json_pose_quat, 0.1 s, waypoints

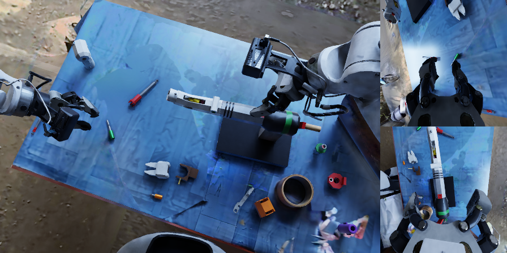R 536 -116 245, 8 57 -82, 98 -18 -3, 118. L 443 280 126, 11 -72 -69, -80 35 -49, 35. Camera 232 -15 857, 30 5 -95, 17 -98 0
{"right": {"position": [0.536, -0.116, 0.245], "rotation": [0.202, -0.737, -0.606, -0.222], "gripper": 0.118}, "left": {"position": [0.443, 0.280, 0.126], "rotation": [0.132, 0.429, -0.812, 0.374], "gripper": 0.035}}

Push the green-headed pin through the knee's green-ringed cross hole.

{"right": {"position": [0.545, -0.147, 0.267], "rotation": [0.196, -0.733, -0.610, -0.227], "gripper": 0.120}, "left": {"position": [0.441, 0.272, 0.121], "rotation": [0.098, 0.402, -0.854, 0.315], "gripper": 0.034}}
